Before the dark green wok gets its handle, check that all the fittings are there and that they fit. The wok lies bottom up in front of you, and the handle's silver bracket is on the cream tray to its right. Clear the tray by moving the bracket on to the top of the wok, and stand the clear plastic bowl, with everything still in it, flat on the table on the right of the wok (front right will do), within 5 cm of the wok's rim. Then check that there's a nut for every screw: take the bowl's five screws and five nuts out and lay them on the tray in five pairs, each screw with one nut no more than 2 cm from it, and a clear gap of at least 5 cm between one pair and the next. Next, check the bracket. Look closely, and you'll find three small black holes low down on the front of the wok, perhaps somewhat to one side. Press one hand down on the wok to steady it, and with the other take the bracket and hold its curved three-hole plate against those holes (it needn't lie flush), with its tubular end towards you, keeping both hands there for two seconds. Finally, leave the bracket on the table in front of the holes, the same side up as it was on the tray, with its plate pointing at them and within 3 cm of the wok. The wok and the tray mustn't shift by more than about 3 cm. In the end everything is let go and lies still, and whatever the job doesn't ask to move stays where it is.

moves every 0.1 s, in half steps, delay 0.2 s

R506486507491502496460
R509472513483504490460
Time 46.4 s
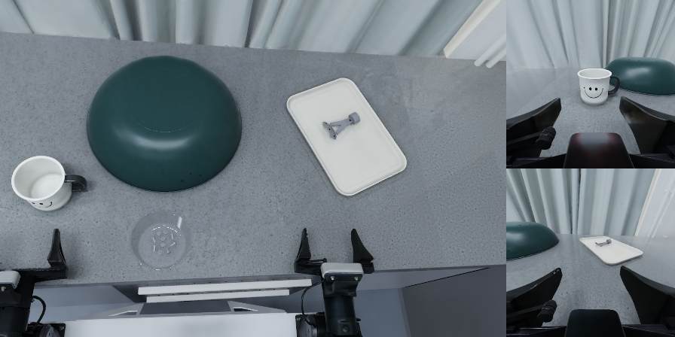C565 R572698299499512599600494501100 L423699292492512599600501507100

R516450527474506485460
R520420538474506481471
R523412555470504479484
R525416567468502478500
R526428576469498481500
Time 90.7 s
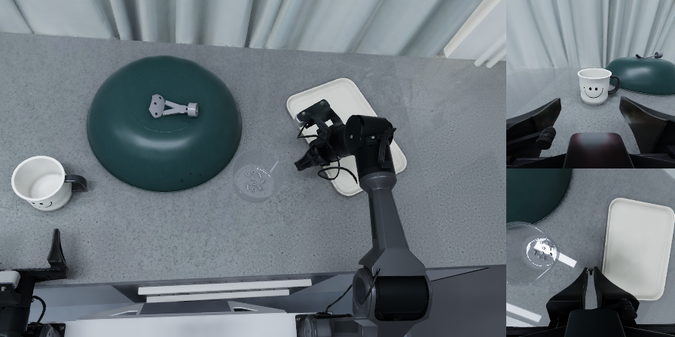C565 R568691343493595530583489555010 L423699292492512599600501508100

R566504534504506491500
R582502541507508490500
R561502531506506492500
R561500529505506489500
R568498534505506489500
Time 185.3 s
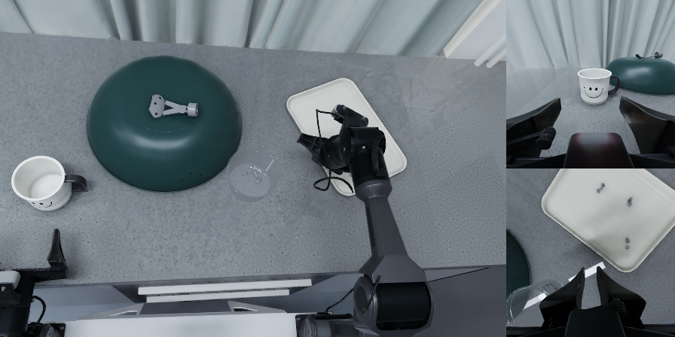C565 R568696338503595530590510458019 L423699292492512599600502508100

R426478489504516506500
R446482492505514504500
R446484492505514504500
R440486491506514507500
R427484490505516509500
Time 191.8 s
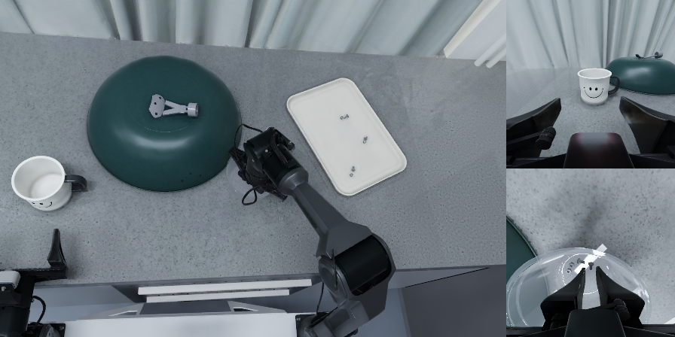C565 R535715329508599510576500435015 L423699292492512599600502508100

R503502499498500499495
R501502498498500499495
R501502498498500499495
hold
hold
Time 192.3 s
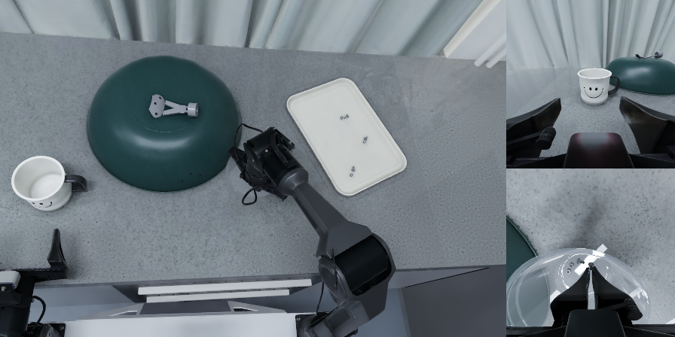C565 R535715330508599510576501435004 L423699292492512599600502508100

hold
R501482498505500503506
R501462498511500505500
R495440496518500509500
R491424496521500512500
R482412491524500514500
R474404490529500514500
R473414492527500513500
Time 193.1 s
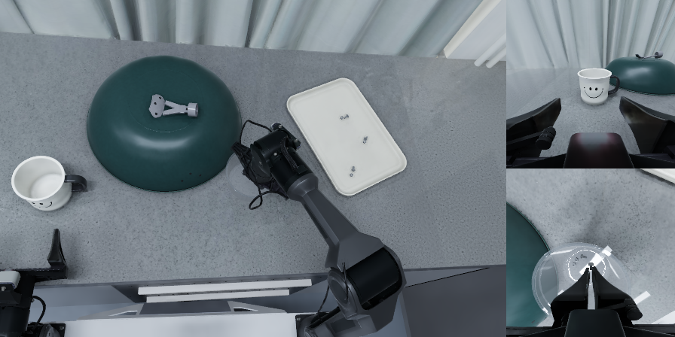C565 R535705329503598519575511435004 L423699292492512599600502508100

R478428496523500511500
R487454500515500505500
R492472503510500502500
R496484505506500501500
R496486505505500503500
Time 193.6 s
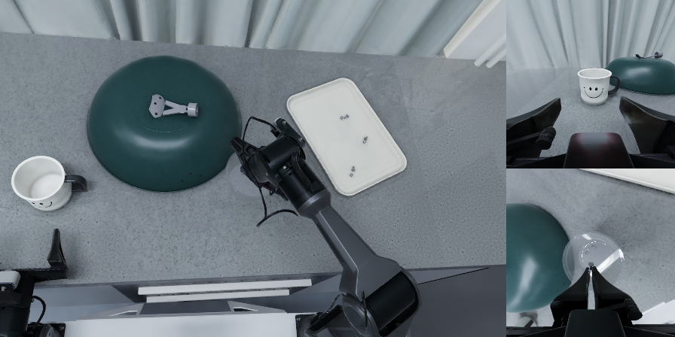C565 R531694328497595530574522437004 L423699292492512599600502508100

R496486505507500503500
R496486505508500502500
R494486504505500503500
R494488504505498503500
R496490505506498501500
R493490506506498501500
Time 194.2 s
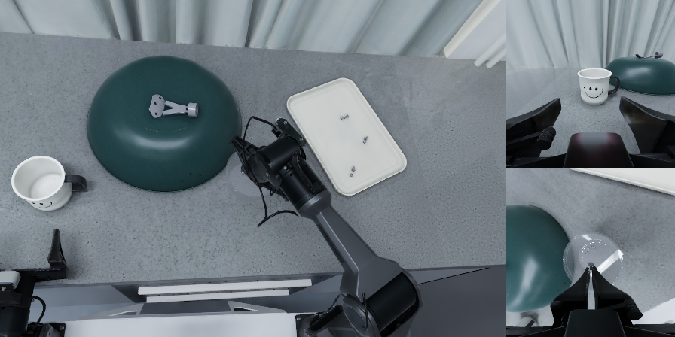C565 R531693328497595530574522436004 L423699292492512599600502508100

R493490506505498503500
R496488505505498503500
R496490505506498501500
R493490506506498501500
R493490506505498503500
R495490506505498503500
R496490505506498501500
R494490504506498501500
R493490506505498503500
R495490506505498503500
R495488506506498501500
R493488506506498501500
R494490504505498503500
R496490505505498503500
R495490506506498501500
R519490520508490497500
R545492537508482493500
R541490535508482493500
R547492540510480494500
R551492546510478494500
R563494554511474492500
R541494539510480494500
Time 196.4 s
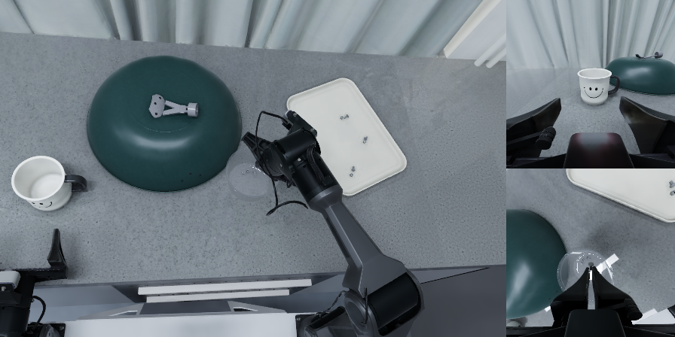C565 R543693334500595532583518447004 L423699292492512599600502508100

R539494543510480494500
R547494549511478492500
R561494558511474490500
R542490547510480494500
R541488548512480494500
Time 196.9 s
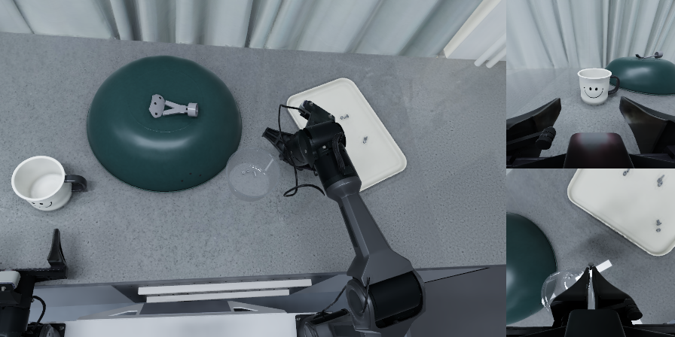C565 R555694341502595533591512460004 L423699292492512599600502508100

R548486554512478493500
R560486560513476491500
R541486548512482494500
R541486548514482493500
R549484554514478493500
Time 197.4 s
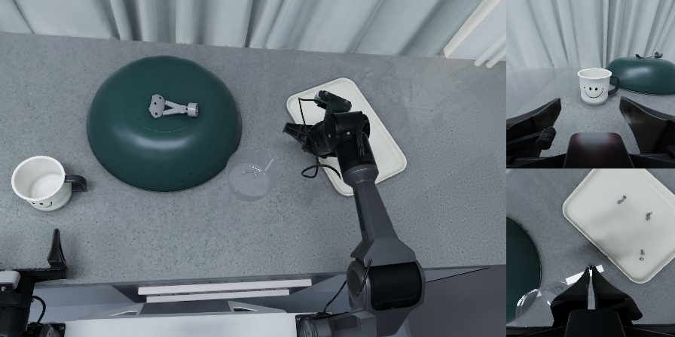C565 R566695348503594533596507472004 L423699292492512599600502508100

R561484562516476490500
R541482548514482493500
R539496548512482494500
R542508551510482494500
R532504544511486496500
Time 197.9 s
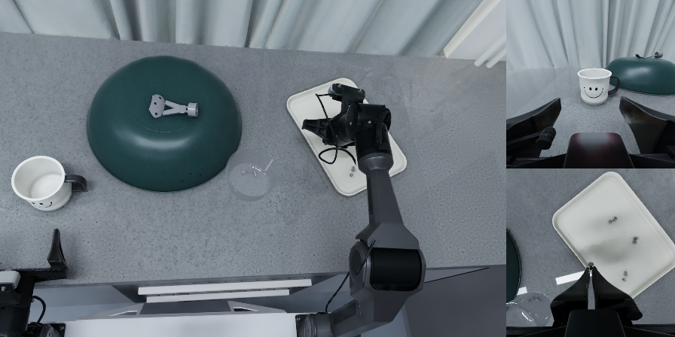C565 R578697355504594534599501487004 L423699292492512599600502508100

R517522535509492500500
R502536528505496503500
R497538525505498503500
R497536521505500503500
R496522518507500503500
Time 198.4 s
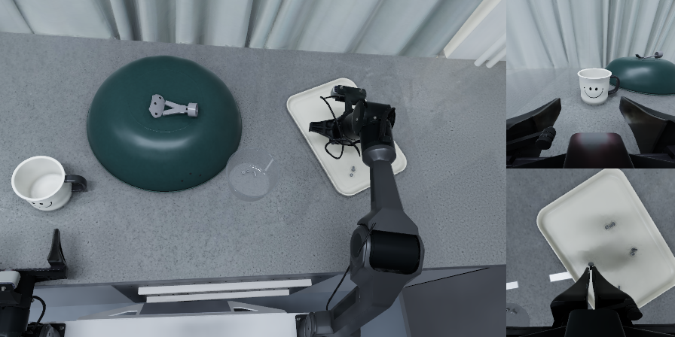C565 R582706359503595531600499492004 L423699292492512599600502508100

R496512518510500502500
R495498515512500503500
R495488515512502503500
R495484515512502503514
R495482515512502503510
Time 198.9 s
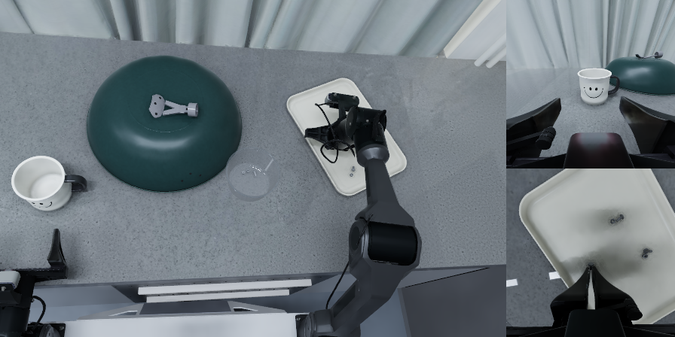C565 R582712359503595530600499493004 L423699292492512599600502508100

R495482515512502503500
R496482514512502503500
R496482514512502503500
R497482512510502502500
R497454507510502502500
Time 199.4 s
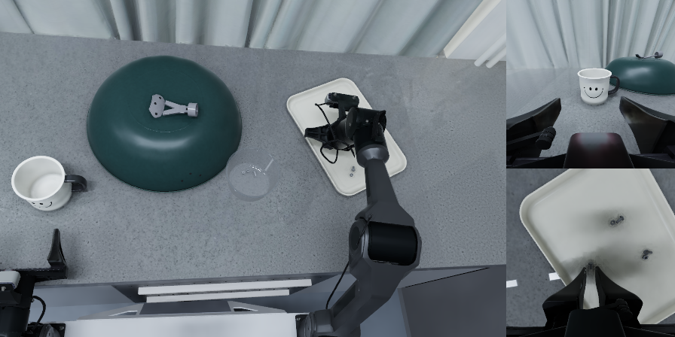C565 R582712360503595531600499493014 L423699292492512599600502508100

R496426505513502502500
R475400492513498502500
R457386479513494502500
R433412468508490502500
R419442461505488503500
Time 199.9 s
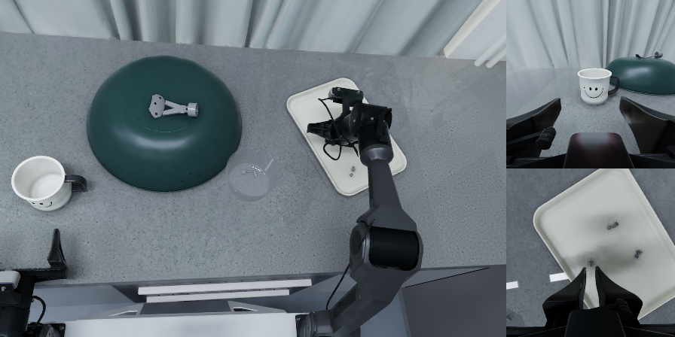C565 R579701358502594534600500494014 L423699292492512599600502508100

R421464462504488502500
R423476461500488500500
R422480459500488500500
R426482460500488500500
R426482460500488500500
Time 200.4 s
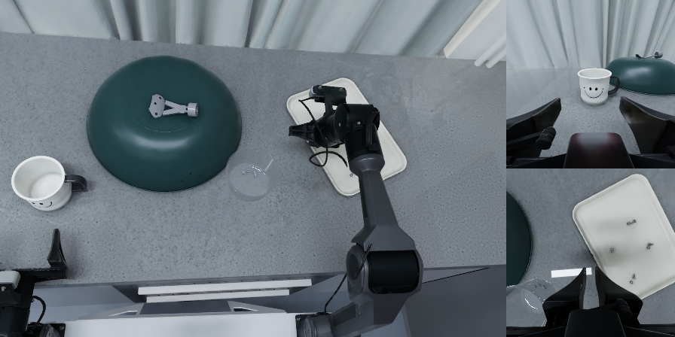C565 R564695351499594533600500503014 L423699292492512599600502508100

R422482459499488502500
R424482459499488502500
R425484458500488500500
R426486456502488501500
R429488458502490501500
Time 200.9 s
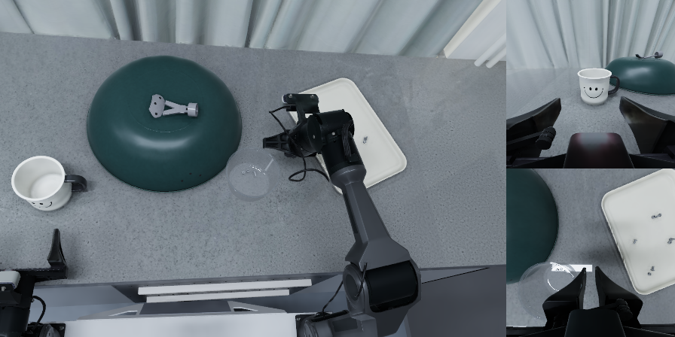C565 R549693342496595531599501512014 L423699292492512599600502508100

R434508462498490499500
R436526463493490497500
R449530471493492497500
R473544487493496497500
R490556498493498497500
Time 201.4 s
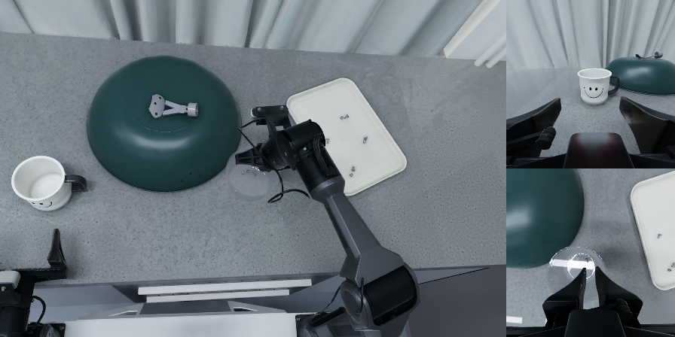C565 R535695334494596528598500520014 L423699292492512599600502508100

R497558505
R498550508498500499500
R498532508
R501526507501500498500
R501524507
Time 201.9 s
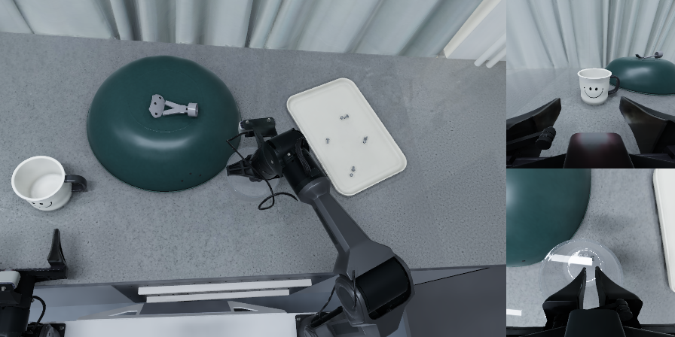C565 R534705332496597523598499521014 L423699292492512599600502508100

R501524507498502499500
R504522506
R504520506
R502520505
R502520505
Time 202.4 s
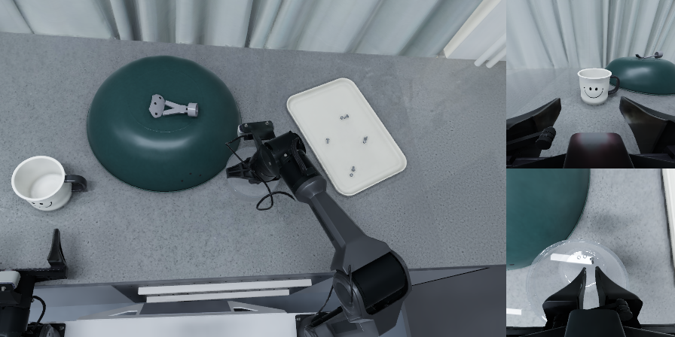C565 R535709333496597522598499521014 L423699292492512599600502508100

R502516505500500500500
R500510504
R500506504
R498504504
R498502504
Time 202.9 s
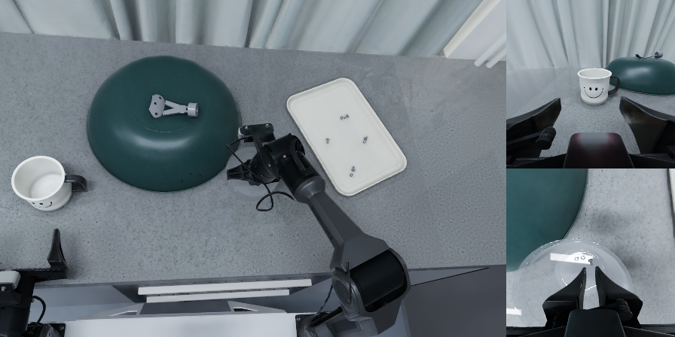C565 R535711333497598522598499521014 L423699292492512599600502508100

R498504504
R498502504
R498502504
R498502504
R498502504
R498502504
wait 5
R500502500
R500506500499500497500
R502510501
R500514500496500498500
R500514500495500497500
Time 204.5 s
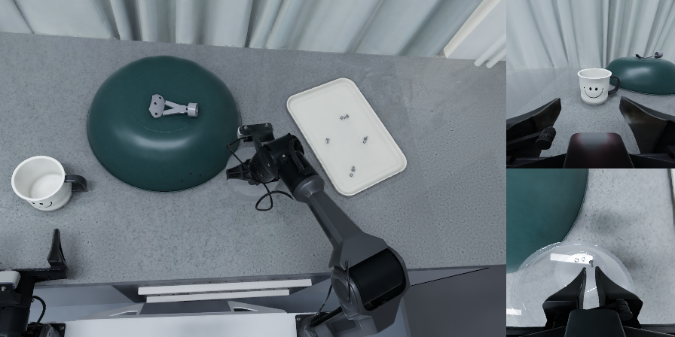C565 R535712333497598521598499521014 L423699292492512599600502508100

R501516498
R501514498495500496500
R501510498
R500500500500500500500
hold
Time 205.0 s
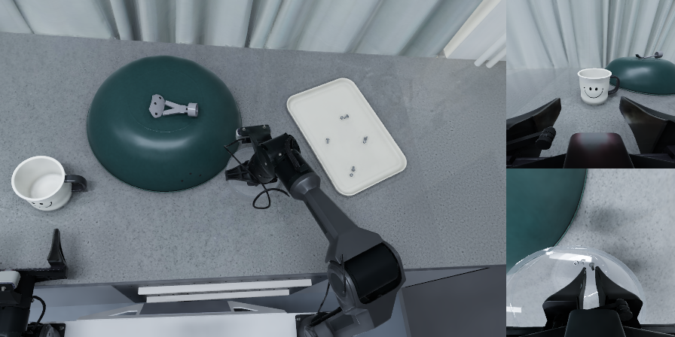C565 R535715333498598519598498521014 L423699292492512599600502508100

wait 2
R500502500500500500495
R500502500500500500495
R501500498500500500495
R501500498498500499495
R501502498498500499495
hold
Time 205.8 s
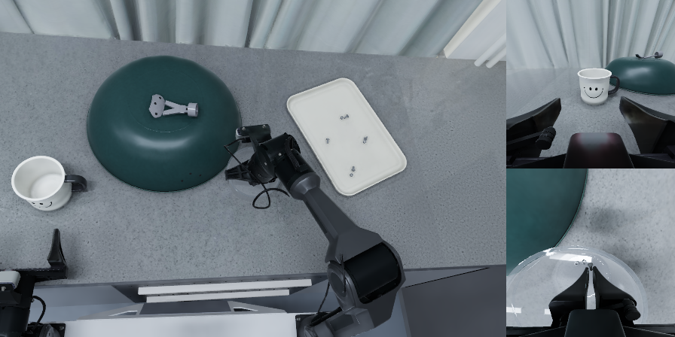C565 R535715334498598520598498521005 L423699292492512599600502508100

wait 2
R502482496504500502506
R502462496509500504500
R500438491513500506500
R499422484514500507500
R496408476511500505500
R492400470509500504500
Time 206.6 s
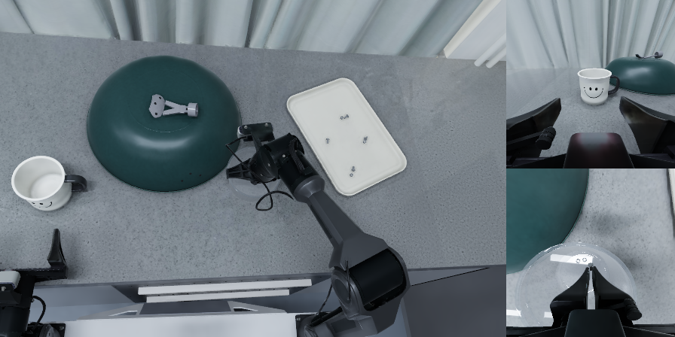C565 R535708333495597524598499521005 L423699292492512599600502508100

R492412470507500503500
R493428472507500503500
R494456484
R497476492
R499486497
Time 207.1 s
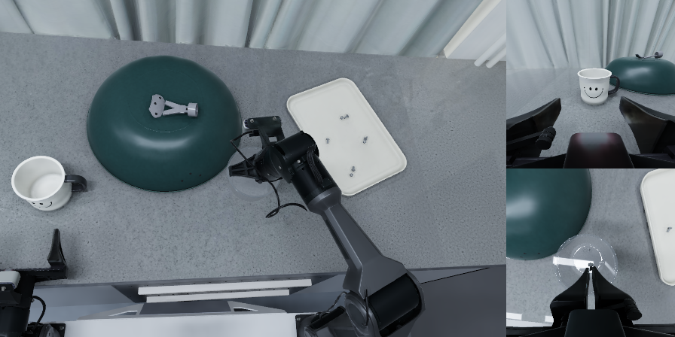C565 R534693329493596528598501521005 L423699292492512599600502508100

R498488499
R498488499
R498488499
R498490499
R498488499
R497490501
R497492501
R497494501
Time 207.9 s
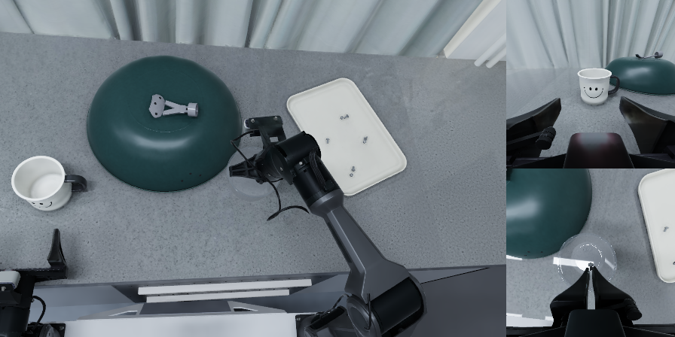C565 R534693328493596529598501521005 L423699292492512599600502508100

R498494499
R498494499
R498494499
R498494499
R498494499
R497496501
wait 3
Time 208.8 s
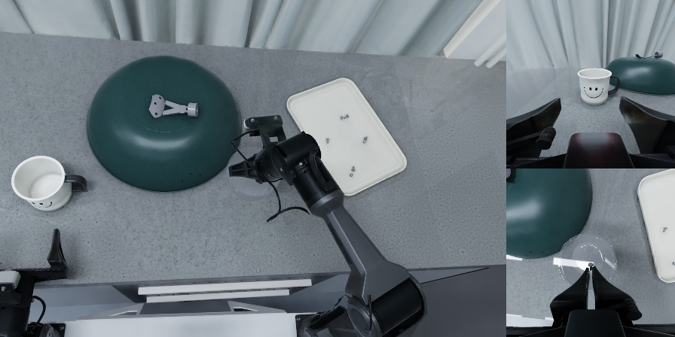C565 R534692328493595529598501521005 L423699292492512599600502508100

R517498526503504499500
R531498550504506500500
R544502570506506501500
R551506580506506501500
R547506578506506501500
R543502578507506503500
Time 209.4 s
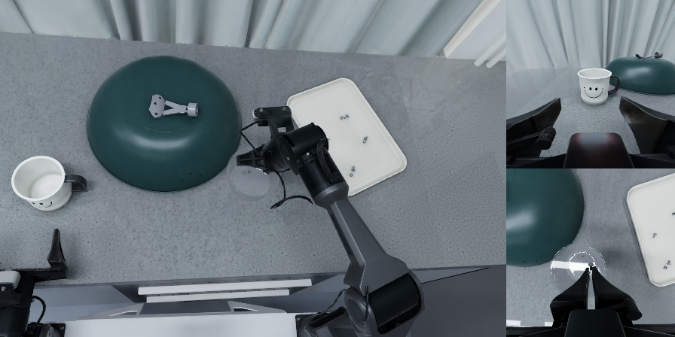C565 R540691337495595532599500517004 L423699292492512599600502508100

R543500578509506504500
R541500577509506504500
R543498578509506504500
R544496579512506503500
R544494576512506503500
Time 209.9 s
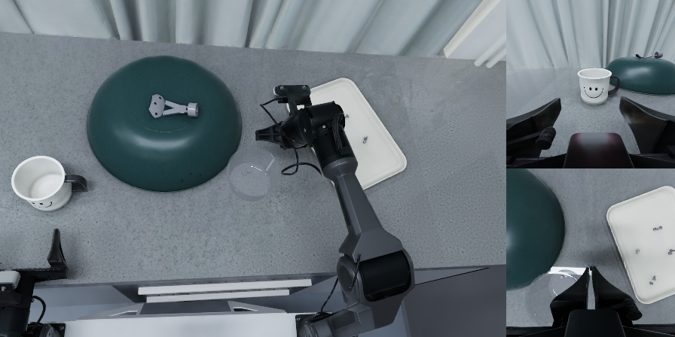C565 R550692352497593536599499512004 L423699292492512599600502508100

R544490579512506503500
R546488580511506505500
R544486574511506505500
R546486571511506505500
R546486571512506503500
